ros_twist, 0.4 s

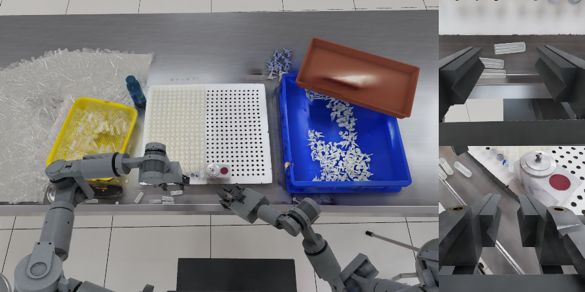R 368 61 100, 49 55 -67, 75 -66 0, 17. L 391 244 75, 1 -1 -100, 3 -100 1, 51. Camera 7 45 1271, 42 2 -91, 1 -100 -2

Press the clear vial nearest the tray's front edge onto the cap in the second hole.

right_twist: {linear: {x: 0.000, y: 0.000, z: 0.000}, angular: {x: 0.00, y: 0.00, z: 0.00}}
right_gripper: {position: 0.018}
left_twist: {linear: {x: 0.002, y: 0.003, z: -0.016}, angular: {x: 0.00, y: 0.00, z: -0.01}}
left_gripper: {position: 0.054}
